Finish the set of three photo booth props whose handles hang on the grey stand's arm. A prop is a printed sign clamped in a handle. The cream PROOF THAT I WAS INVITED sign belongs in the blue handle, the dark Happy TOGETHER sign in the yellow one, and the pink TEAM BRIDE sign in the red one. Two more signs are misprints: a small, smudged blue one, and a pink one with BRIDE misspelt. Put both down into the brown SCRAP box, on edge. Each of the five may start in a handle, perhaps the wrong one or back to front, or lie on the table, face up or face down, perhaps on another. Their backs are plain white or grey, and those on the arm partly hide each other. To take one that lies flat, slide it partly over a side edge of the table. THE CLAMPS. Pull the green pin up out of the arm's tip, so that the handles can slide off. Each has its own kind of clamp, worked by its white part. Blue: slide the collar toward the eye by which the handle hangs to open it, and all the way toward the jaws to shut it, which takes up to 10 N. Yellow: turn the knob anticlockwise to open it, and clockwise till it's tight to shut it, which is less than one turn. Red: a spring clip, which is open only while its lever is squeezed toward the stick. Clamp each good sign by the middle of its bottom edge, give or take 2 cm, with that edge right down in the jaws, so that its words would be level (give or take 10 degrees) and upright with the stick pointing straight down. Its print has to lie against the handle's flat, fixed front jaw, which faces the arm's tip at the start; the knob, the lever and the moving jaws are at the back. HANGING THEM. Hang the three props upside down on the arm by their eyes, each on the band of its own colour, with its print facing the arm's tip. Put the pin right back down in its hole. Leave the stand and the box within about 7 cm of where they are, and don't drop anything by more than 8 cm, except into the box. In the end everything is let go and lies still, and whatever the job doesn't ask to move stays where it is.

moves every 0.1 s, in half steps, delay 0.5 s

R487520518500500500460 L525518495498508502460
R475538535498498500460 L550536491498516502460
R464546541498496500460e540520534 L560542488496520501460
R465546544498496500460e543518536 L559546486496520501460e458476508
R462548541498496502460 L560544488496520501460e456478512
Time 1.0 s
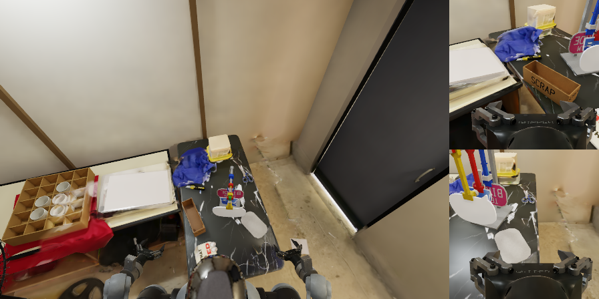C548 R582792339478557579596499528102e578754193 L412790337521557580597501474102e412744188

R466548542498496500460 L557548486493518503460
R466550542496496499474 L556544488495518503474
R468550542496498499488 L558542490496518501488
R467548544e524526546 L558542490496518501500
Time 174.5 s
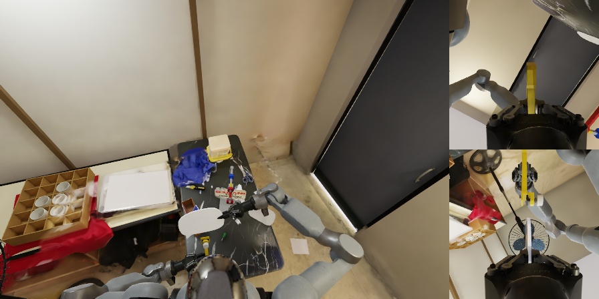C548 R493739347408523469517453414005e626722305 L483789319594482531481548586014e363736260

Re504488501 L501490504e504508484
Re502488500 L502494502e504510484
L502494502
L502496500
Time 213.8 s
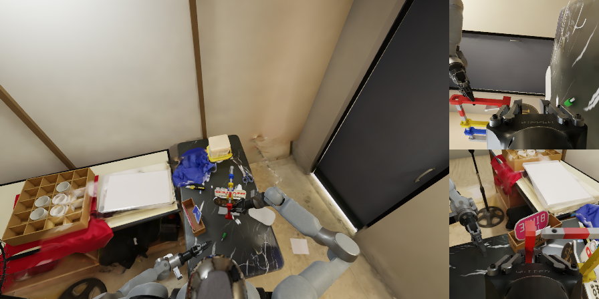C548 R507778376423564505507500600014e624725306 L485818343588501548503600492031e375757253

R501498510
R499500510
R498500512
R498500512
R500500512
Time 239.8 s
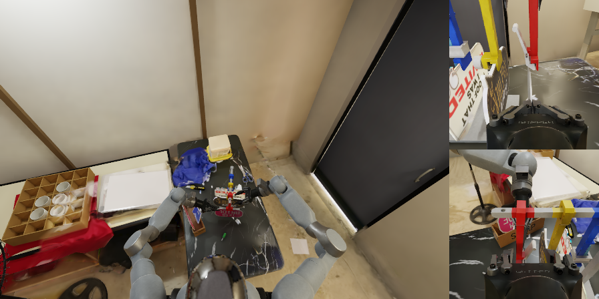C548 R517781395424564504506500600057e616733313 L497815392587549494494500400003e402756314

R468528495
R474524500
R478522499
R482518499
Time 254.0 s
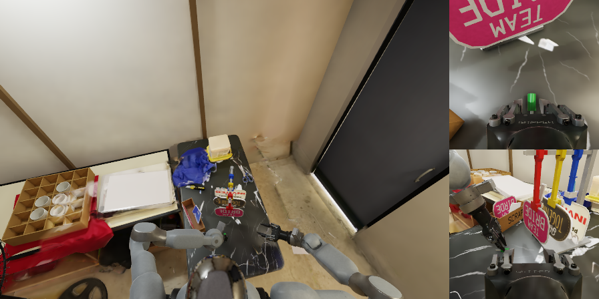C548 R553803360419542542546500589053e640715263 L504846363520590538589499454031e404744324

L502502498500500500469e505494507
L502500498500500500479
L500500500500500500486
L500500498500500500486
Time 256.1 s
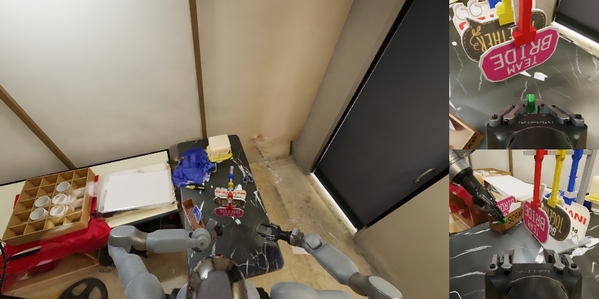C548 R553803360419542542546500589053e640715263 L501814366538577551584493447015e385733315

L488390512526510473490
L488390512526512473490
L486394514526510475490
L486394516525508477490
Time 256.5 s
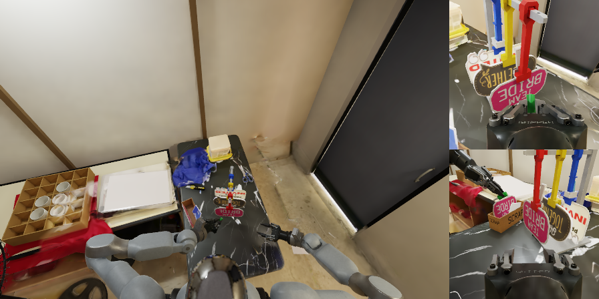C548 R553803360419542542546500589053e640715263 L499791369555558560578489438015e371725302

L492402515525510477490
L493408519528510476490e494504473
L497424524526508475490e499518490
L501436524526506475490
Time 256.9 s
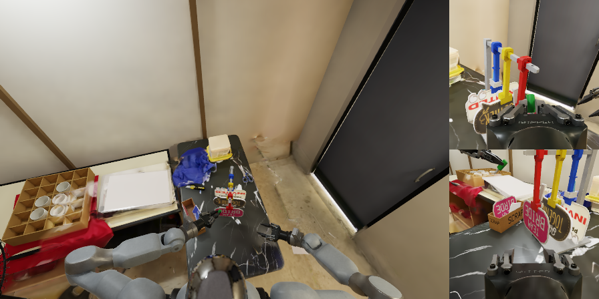C548 R553803360419542542546500589053e640715263 L497769372569534564570487430015e363720288

L512456526525508477490
L520472527525508477490
L534500533526506475490
L542522532523504477490
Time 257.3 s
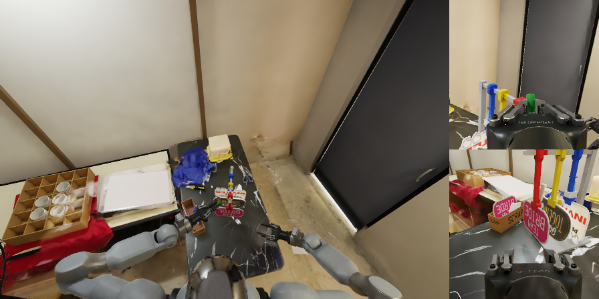C548 R553803360419542542546500589053e640715263 L496748374578508562562489423015e361718283

L527530524512502488490e539572526
L519526521509500491490e535566509
L519516521512500490490
L522520517510502489490
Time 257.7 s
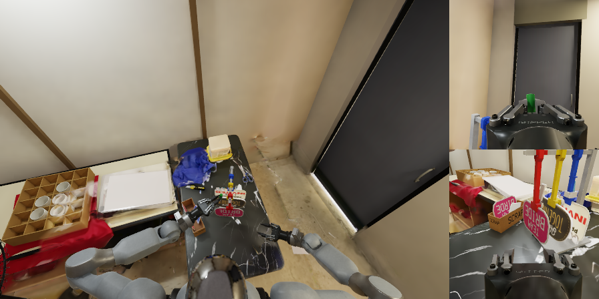C548 R553803360419542542546500589053e640715263 L500738378581481556556494417015e365725288

L514516518509500493490
L512514514507500495490e530554490
L507514507e523552477
L499516508
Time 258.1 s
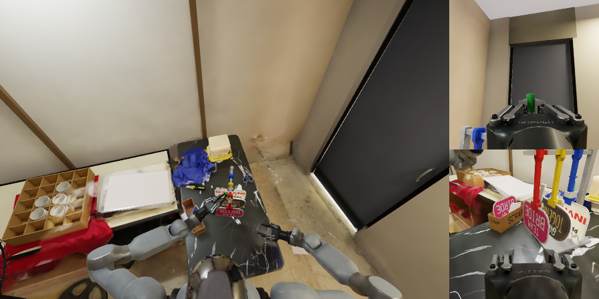C548 R553803360419542542546500589053e640715263 L507742382579466551553497415015e373740295

L497512506
L500510502502500498490e513530482
L502512502e518536476
L499514504
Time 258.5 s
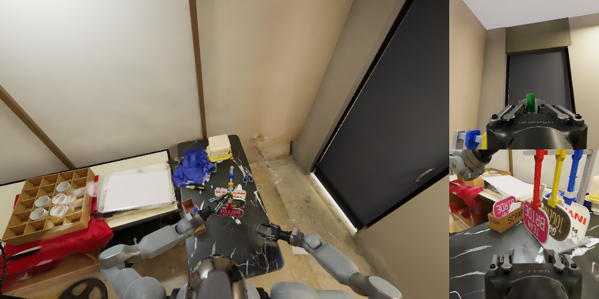C548 R553803360419542542546500589053e640715263 L511744384578459548552499415015e380749297

L497506504
Le508516487
Le508516489
hold
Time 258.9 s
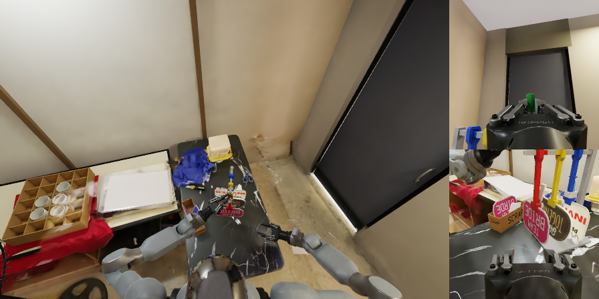C548 R553803360419542542546500589053e640715263 L511747385577458547552500415015e382754294

hold
hold
hold
L500506500
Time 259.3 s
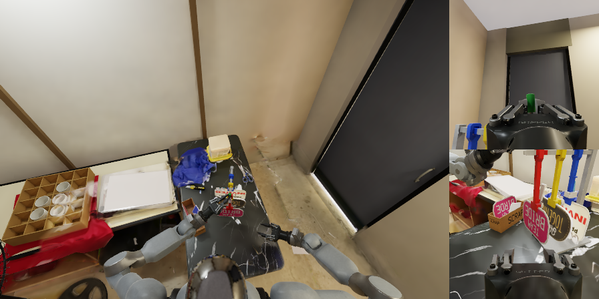C548 R553803360419542542546500589053e640715263 L511748385577458548552499415015e384757292

L502510500
L504512501
L504510499e519530479
L502512498e520534473
L498510502
L497510504
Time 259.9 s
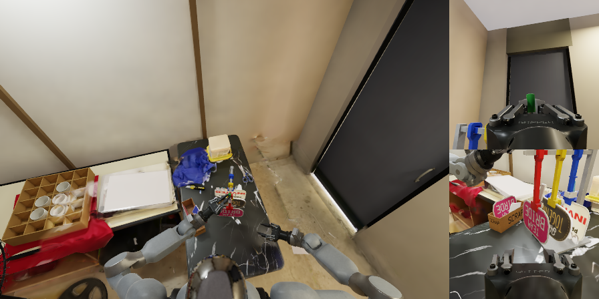C548 R553803360419542542546500589053e640715263 L511749385577458548552500415015e385759291

L500506500
L500508500e517526478
L500510498e522532473
L498514502
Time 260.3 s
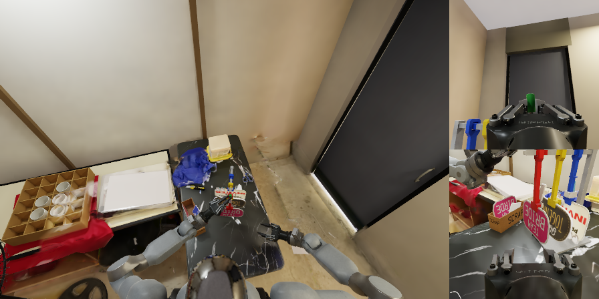C548 R553803360419542542546500589053e640715263 L512751385577458547552500415015e387763288

L500510500
L500508500
L500508500e521522481
L500512500e523528477
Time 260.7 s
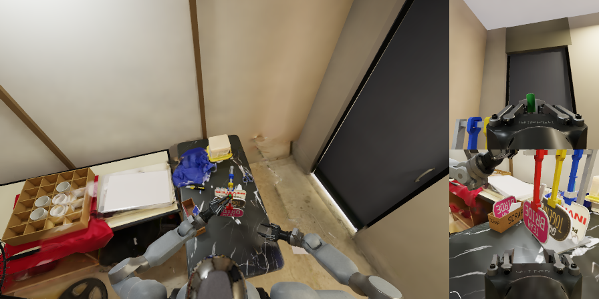C548 R553803360419542542546500589053e640715263 L512752385577458547552500415015e389765286

L500508500
L500508500
L500506500
L500508500e518518484
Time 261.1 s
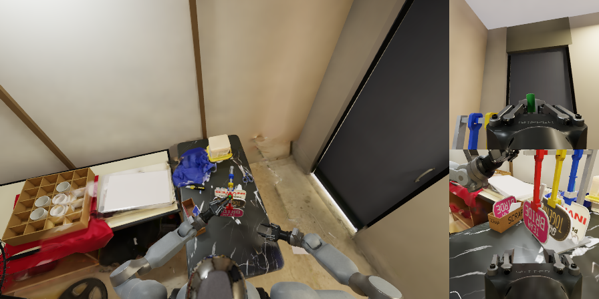C548 R553803360419542542546500589053e640715263 L511754385577458547552500415015e391768284

L500506500e523522481
L498508500
L500510500
L500512500
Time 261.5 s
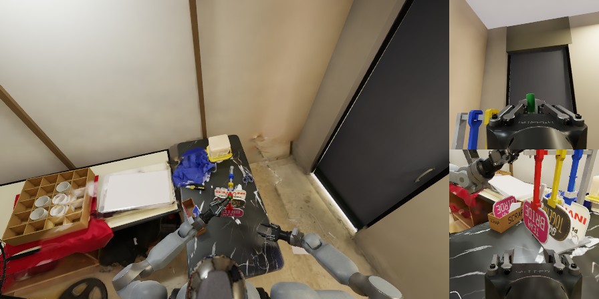C548 R553803360419542542546500589053e640715263 L512756385577458548552500415015e394771281

L500514500e518516486
L500514500e518516486
L500514502
L500514502
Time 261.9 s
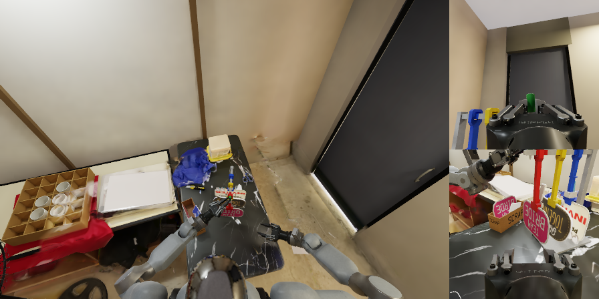C548 R553803360419542542546500589053e640715263 L511756385577457547552500415015e397773278

L500500500500500500490
hold
hold
hold
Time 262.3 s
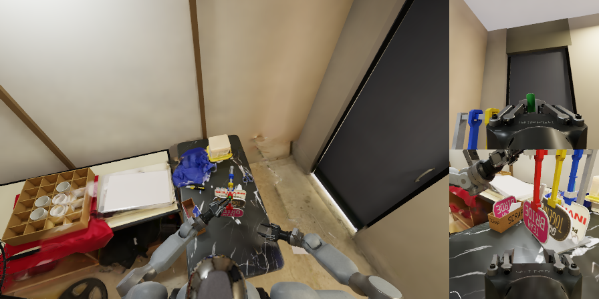C548 R553803360419542542546500589053e640715263 L511756385577456547552500415015e399775277

L500502500500500500514
L500502500500500500511
L500502500500500500509
hold
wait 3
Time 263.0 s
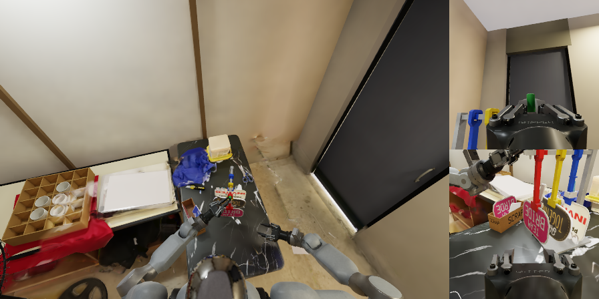C548 R553803360419542542546500589053e640715263 L511757385577457547552500415019e399775277

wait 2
L476510486
L452522471
L444530468
L463518477e499506453
L469512479e509514453
L468508481
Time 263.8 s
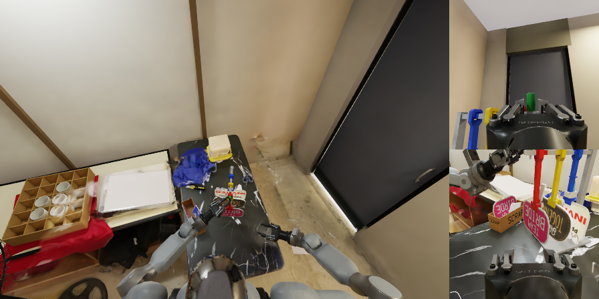C548 R553803360419542542546500589053e640715263 L511757384577456547552500415024e398775276

L470508484
L476506486
L482504487e513510467
L483504490e521516465
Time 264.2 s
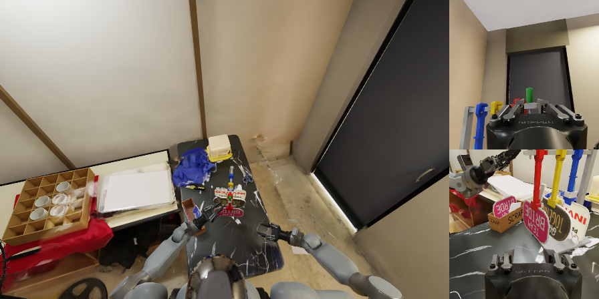C548 R553803360419542542546500589053e640715263 L502762379577457547552500415024e394774269

L487502494
L489502494
L491502493
L489502494e517512478
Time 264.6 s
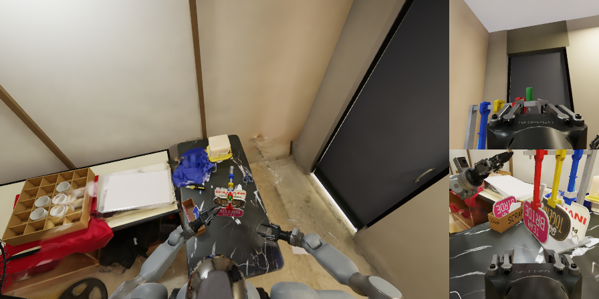C548 R553803360419542542546500589053e640715263 L496764376577457547552500415024e394774263

L489500494e524514475
L492500497
hold
hold
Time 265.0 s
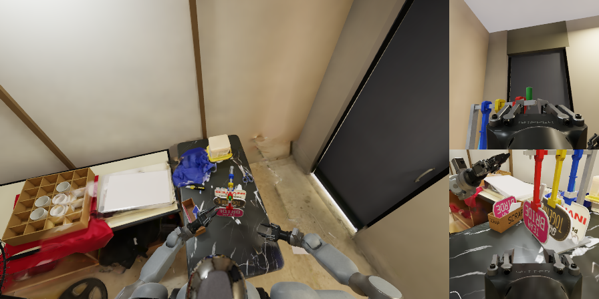C548 R553803360419542542546500589053e640715263 L494765374577457547552500415024e396776259

hold
hold
hold
hold
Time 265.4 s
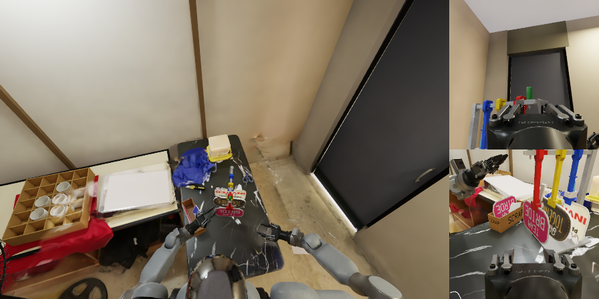C548 R553803360419542542546500589053e640715263 L492765373577457547552500415024e398777256

hold
hold
hold
hold
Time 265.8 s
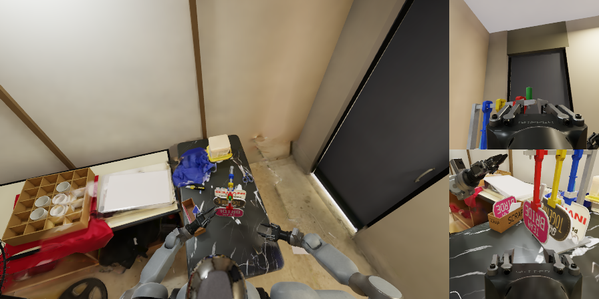C548 R553803360419542542546500589053e640715263 L492765373577456547552500415024e398777256

hold
hold
hold
hold
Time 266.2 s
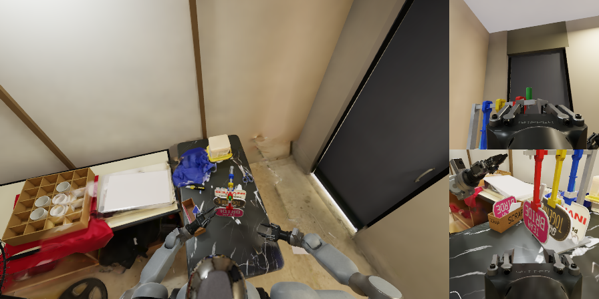C548 R553803360419542542546500589053e640715263 L492765373577456547552500415024e398777256

hold
hold
hold
hold
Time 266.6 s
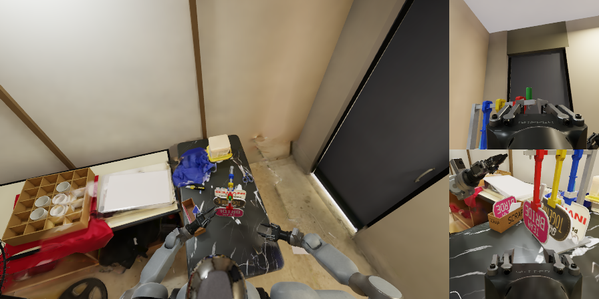C548 R553803360419542542546500589053e640715263 L492765373577456547552500415024e398777256

done
